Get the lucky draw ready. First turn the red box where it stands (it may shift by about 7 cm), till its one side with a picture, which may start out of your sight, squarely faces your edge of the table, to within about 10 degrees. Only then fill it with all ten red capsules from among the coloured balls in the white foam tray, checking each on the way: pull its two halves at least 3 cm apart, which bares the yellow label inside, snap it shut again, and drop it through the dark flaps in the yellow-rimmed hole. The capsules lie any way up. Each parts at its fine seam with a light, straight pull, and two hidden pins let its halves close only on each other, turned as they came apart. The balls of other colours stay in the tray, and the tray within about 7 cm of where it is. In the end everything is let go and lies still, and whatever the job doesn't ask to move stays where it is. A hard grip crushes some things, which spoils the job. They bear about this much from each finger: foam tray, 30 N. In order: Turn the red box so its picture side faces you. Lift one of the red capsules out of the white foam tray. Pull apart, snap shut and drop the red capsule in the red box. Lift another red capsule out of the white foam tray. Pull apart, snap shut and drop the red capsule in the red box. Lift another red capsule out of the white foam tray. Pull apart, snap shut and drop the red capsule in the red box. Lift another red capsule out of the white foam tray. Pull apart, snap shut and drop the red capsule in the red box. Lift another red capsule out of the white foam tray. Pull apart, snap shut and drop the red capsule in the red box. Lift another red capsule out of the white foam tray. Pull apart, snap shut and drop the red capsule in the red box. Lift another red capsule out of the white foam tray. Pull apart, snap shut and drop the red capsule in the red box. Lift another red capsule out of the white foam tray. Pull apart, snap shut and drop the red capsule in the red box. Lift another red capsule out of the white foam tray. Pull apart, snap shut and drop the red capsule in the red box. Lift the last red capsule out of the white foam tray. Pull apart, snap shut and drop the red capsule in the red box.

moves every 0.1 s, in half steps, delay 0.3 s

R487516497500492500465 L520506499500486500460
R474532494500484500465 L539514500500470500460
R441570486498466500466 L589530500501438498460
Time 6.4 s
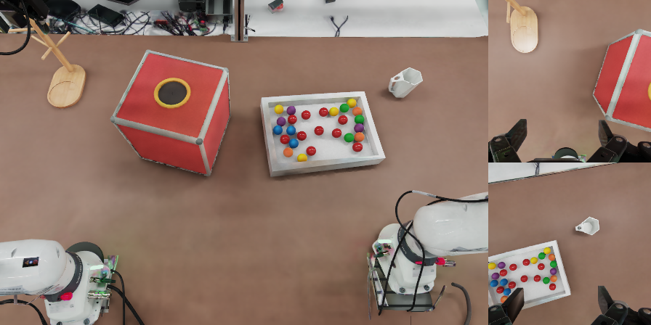C567 R635622417504600503599496487085e633588302 L375631384498600500600502501084e372586269

R412598477499450502481 L630542500501410498468
R387624463499438502500 L657552499503396497484
R413590460499452502500 L625542497501418498491
R412594452499450504500 L625544497503416495500
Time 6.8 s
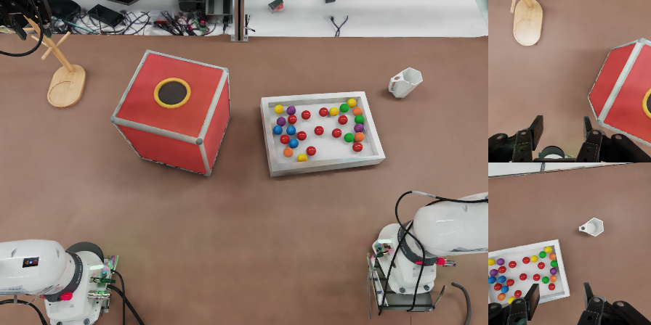C567 R631628418504600502600496496052e632587301 L381633384497600499598503521046e373586269

R446556460501466504500 L582530500503438495500
R430574462501456506500 L596546503503430495500
R412596461501446506500 L614562500501420496500
R390620456500434506500 L632586499501416496500
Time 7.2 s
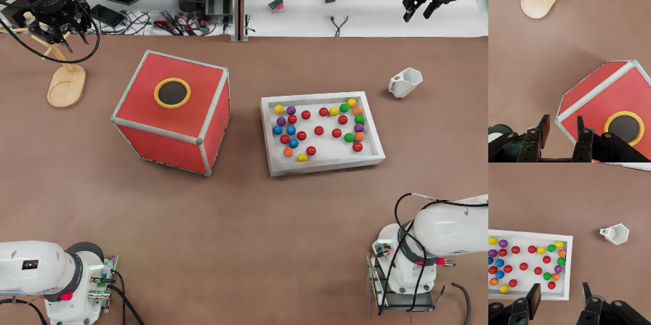C567 R617645416503600500597497522050e630587297 L401640384497600499578502562034e376586269

R379638452499430504500 L638602498501420496500
R380644452499428504500 L634608499501424496500
R388646456499428504500 L626610499500424498500
R396652465499428504500 L616604501500428498500
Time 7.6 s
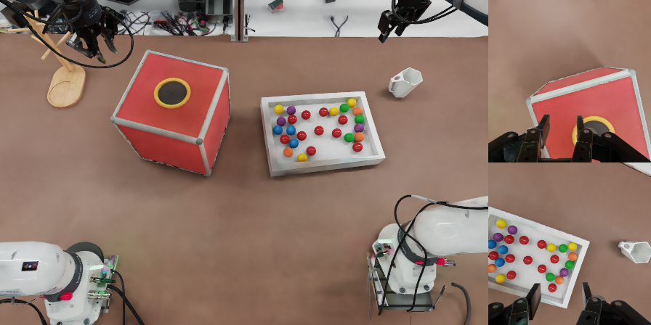C567 R604660412502600500588498548050e629586295 L417650384498600500547501588034e377586271

R402656471499430504500 L610600503500430500500
R403662477499430504500 L584578507502446501500
R404664479499430502500 L564558508503458503500
R409662482499434502500 L535530508503476503500
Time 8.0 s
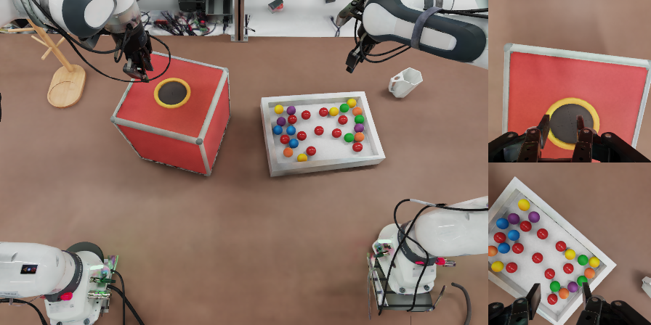C567 R586683406501600500564499577050e626587297 L437666383501600499510501600034e380588276

R416658486500438500500 L515510509503486503500
R438646493502452500500 L502496510505494503500
R456636499502464500500 L501490510505496503500
R478604503502478500500 L500490508
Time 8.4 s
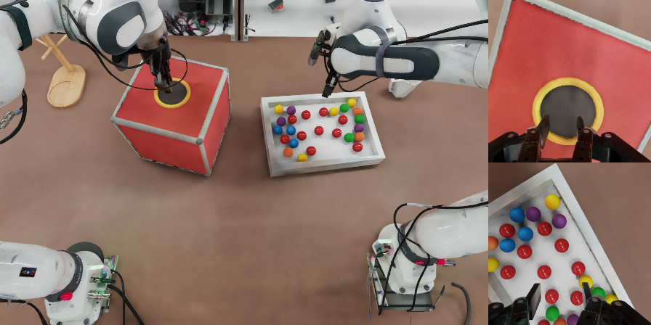C567 R572708402500600499535501594050e622590306 L447677382501600498489502599034e382590282

R491574506502486500500 L500490508
R496536507502492500500 L501492506
R498510507504494499500 L503494503
R498496509504496499500
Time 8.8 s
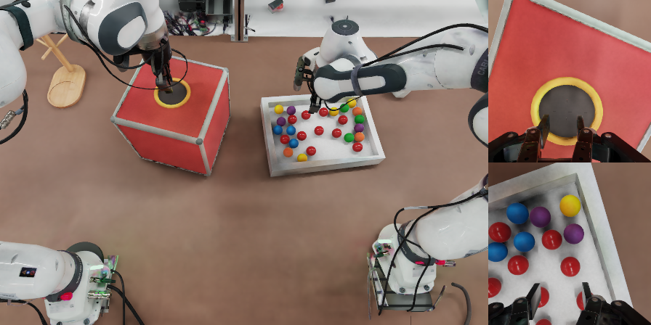C567 R565729400500600499519501598050e617595317 L447677383500600499487501599034e382590283

R498492509
R500492506
R500492506
R500492506
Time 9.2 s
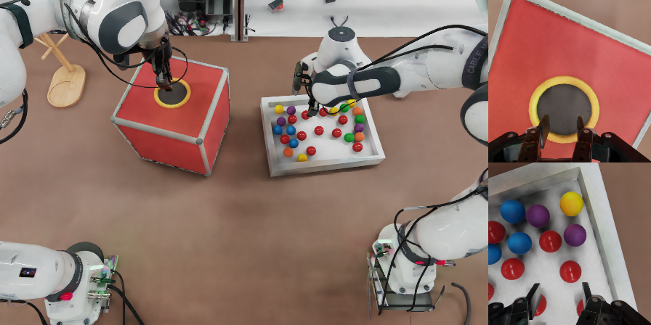C567 R565733400500600498518502598050e616597319 L447676384500600500487500599034e382590282

R499492504
R499492502
R500494500
R500496500
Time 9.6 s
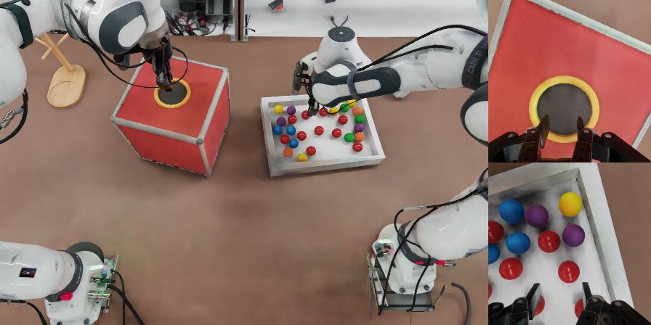C567 R565733401500600499517501599050e616597319 L447676384500600500487500599034e383590282

R501496498
R501496498
R503498497
R503498497
R503500497
R503500497
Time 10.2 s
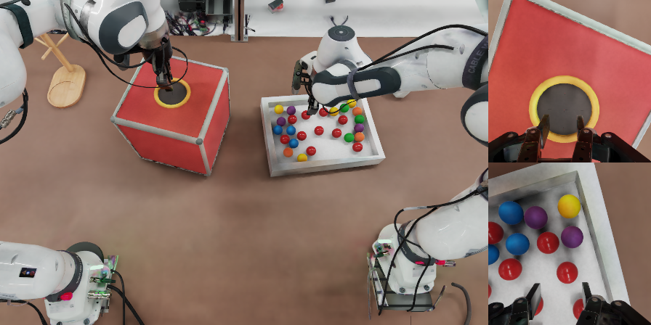C567 R565732402500600500516500599050e616597319 L447676384500600500487500599034e383590282

R503502497
R503502497
R503500497 L500510498
R503500497 L501518498
L502534500
L504546499
L506554500
L506558500
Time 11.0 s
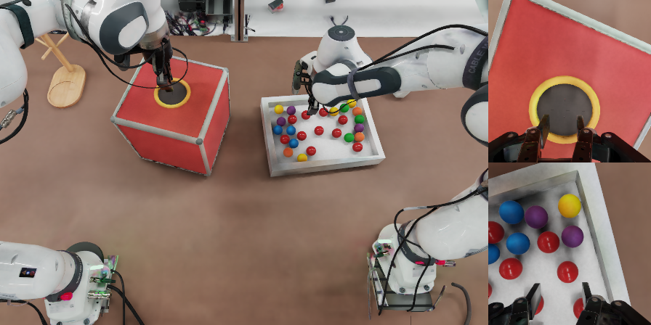C567 R565732401500600500516500599050e616597319 L447677384499600500487500599034e383590283

L506556500
L504554499
L504550499
L504548499
